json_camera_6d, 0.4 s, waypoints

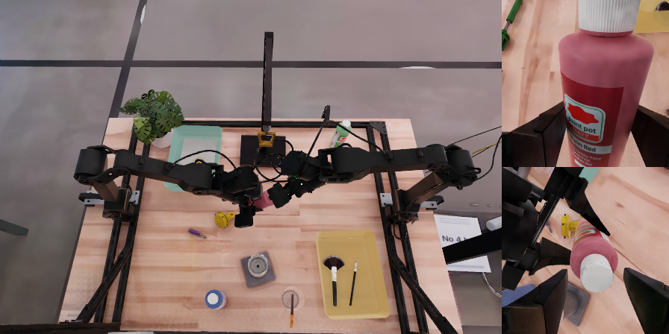R 77 78 872, -57 35 74, 68 -31 67, 45. L 26 108 938, 64 31 70, 0 91 -40, 47. Camera 1025, -1 -43 -90
{"right": {"position": [0.077, 0.078, 0.872], "rotation": [-0.466, -0.883, 0.060, 0.675, -0.311, 0.669], "gripper": 0.045}, "left": {"position": [0.026, 0.108, 0.938], "rotation": [0.764, -0.258, -0.591, -0.004, 0.914, -0.405], "gripper": 0.047}}

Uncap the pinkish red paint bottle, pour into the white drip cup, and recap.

{"right": {"position": [0.073, 0.081, 0.877], "rotation": [-0.459, -0.887, 0.052, 0.681, -0.313, 0.662], "gripper": 0.046}, "left": {"position": [0.026, 0.107, 0.937], "rotation": [0.764, -0.258, -0.591, -0.001, 0.916, -0.401], "gripper": 0.035}}
